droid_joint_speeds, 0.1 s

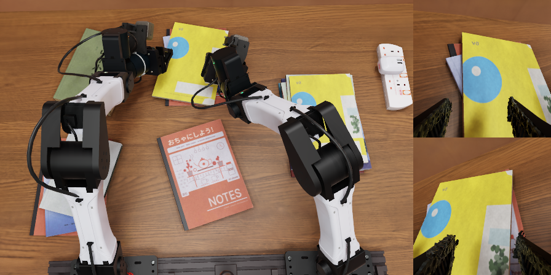R joints 28 129 80 12 13 36, 538 -10 66, 81 18 -55, -4 -93 -37, 52. L joints -4 128 81 9 28 -6, 566 145 67, 67 -50 -55, -34 -86 38, 51. Camera 32 35 897, 32 -1 -95, -3 -100 0

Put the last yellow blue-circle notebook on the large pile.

[0.01, 0.11, -0.04, 0.17, 0.01, 0.00, 0.43, 0.00, 0.10, -0.06, 0.17, 0.00, 0.00, 0.43]
